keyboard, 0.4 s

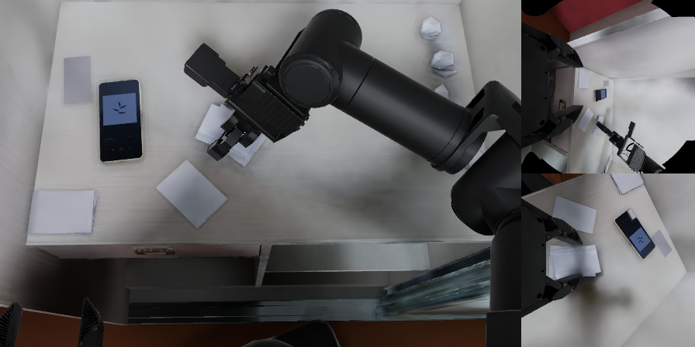R -34 819 367, -30 93 20, 56 1 83, 74. L -265 706 60, -8 31 95, 100 0 8, 92. Camera 846, 3 94 33, 100 -3 0

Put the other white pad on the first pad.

R> a82 r23 s63 i4 q14 j8 x13
